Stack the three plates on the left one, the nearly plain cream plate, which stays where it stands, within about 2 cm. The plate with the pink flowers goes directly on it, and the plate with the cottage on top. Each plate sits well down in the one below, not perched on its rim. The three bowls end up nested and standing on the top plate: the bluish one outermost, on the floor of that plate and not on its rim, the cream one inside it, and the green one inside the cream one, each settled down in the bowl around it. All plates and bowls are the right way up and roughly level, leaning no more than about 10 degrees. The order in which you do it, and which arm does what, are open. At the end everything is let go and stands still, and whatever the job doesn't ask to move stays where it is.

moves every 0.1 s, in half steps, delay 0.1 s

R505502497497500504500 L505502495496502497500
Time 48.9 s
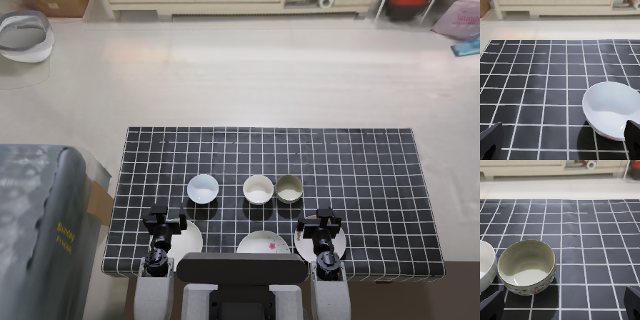C563 R558784349498536593600501501089e553773190 L435782352500534594600502500089e440774192

R518508491493498503500 L512506492493502494500
R528514485486496507460 L524510483488506489460
R543518478479496512460 L532514474482508486460
R550520474476494516460 L540518465475510483460
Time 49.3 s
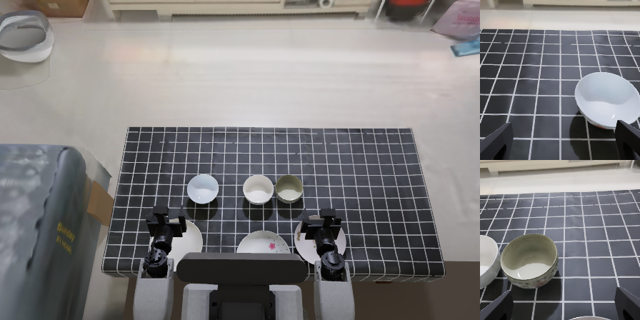C563 R560786347494541591600508503065e554773190 L438783349504541591600497497065e440773191

R553522470474492517474 L545520462471512482475
R556524469472492517490 L547518461472512480491e491498494
R556522469472492517500 L547518461473512480500e488498498
R557522471474492519500e576494508 L547522461472514480500
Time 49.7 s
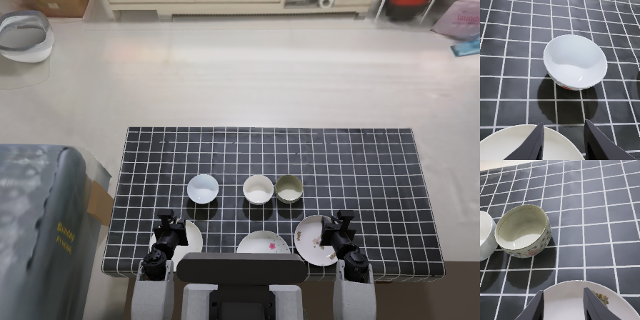C563 R570790341481556580597524506029e562773191 L448788340520559578597480490030e439773190

R557522471472492519500e586490510 L543522462471512482500
R561526470470492516500 L547518463472512480500
R563524470472492517500 L544516464473512480500
R564526466470490518500e697422494 L550520457468518479500e301474534
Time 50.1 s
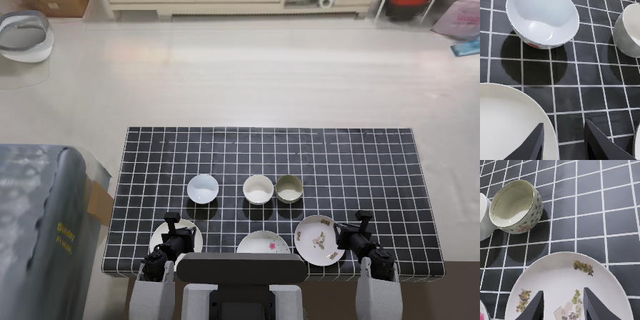C563 R579792337469563571592539505029e578770192 L456792333533568566593466488030e431772190

R572534456463488521500e713400497 L554528446462520478500e292464549
R582540450456488524500e725378506 L564534438454522474500e304462559
R591540445454486527500e737356519 L570538429451524471500e319460567
R595540444451486531500e741336532 L569542424447524471500e336460572
